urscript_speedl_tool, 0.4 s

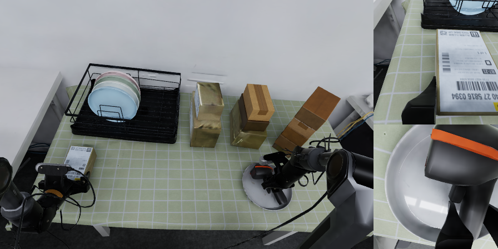R 396 739 308, 0 100 0, 96 0 29, 40. L -298 730 322, 5 60 80, 100 -2 -4, 76. Camera 765, 8 79 61, 99 -11 0

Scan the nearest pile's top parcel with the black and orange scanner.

speedl(in_tool([0.001, -0.001, 0.001, -0.01, 0.00, 0.00]), a=5) # right
rq_move(76) # right
speedl(in_tool([-0.001, 0.002, 0.001, -0.01, 0.00, 0.00]), a=5) # left
rq_move(0) # left
